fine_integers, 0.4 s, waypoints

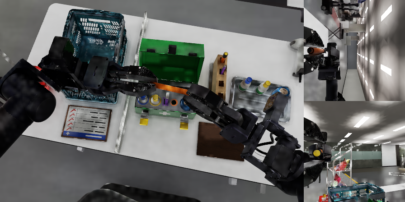R 369 -58 366, 45 89 8, 1 8 -100, 34. L 377 38 381, -4 -99 11, -100 4 1, 13. Camera 149 3 913, 33 5 -94, 15 -99 0
36927,-5756,36610,-14562,3740,-3529,3443,37733,3836,38097,10990,-11384,12197,1269

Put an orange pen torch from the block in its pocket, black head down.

34551,-10155,35610,-14601,3727,-3620,4472,37719,3897,38049,10992,-11345,12239,0
